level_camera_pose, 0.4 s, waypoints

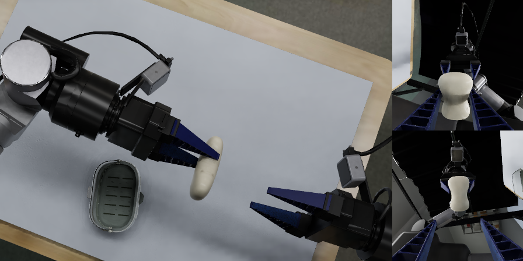R 99 862 68, -92 -15 35, -22 96 -19, 76. L 18 859 125, 92 19 -34, 26 -95 18, 47. Camera 1125, 0 98 19, 100 0 0
R525716267408485535478596481076 L504715281592519466526405518047

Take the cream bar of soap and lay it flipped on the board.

R536717263408486536478596481076 L494720285587537468542410511030
